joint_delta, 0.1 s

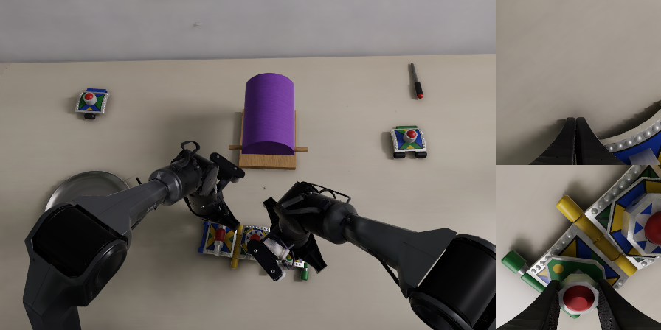R joints 40 108 -62 -1 49 -79, 221 -63 52, 0 -1 -100, 80 60 -1, 28. L joints -33 117 -67 -3 46 7, 295 107 17, -1 0 -100, -62 -78 1, 0. Camera 10 -1 872, 43 3 -90, 1 -100 -3

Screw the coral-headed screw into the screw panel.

R500500500500499500472
